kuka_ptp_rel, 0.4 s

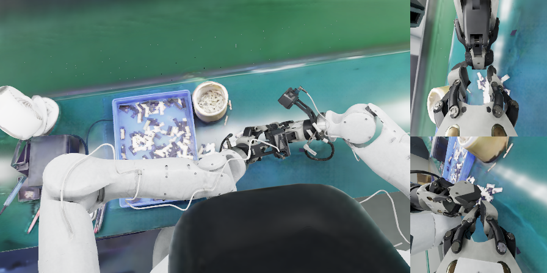R joints -68 -26 55 -100 10 -21 52, 356 -184 88, 14 81 -57, 49 -56 -67, 1. L joints 15 -79 18 -99 52 24 -32, 355 -171 89, 46 -67 -58, -86 -19 -47, 40. Camera 184 29 978, 21 -3 -98, -15 -99 0

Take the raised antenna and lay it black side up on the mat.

R: PTP_REL {A1 -2.42, A2 6.29, A3 2.35, A4 0.17, A5 -0.49, A6 -9.16, A7 -2.19}
R: GRIP(0.0)
L: PTP_REL {A1 0.03, A2 -0.49, A3 -1.65, A4 -0.12, A5 -3.07, A6 0.20, A7 -3.40}
L: GRIP(38.9)
